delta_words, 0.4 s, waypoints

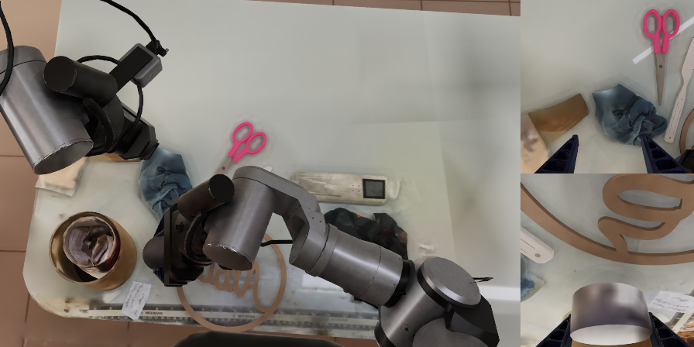R -165 996 165, -45 89 -1, 4 0 -100, 55. L -176 845 321, 22 93 30, 79 1 -61, 50. Camera 1035, 0 96 29, 100 0 0

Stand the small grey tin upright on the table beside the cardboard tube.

R left 9 down 20 near 2 tipaway 0 close 41 L right 0 tipaway 0
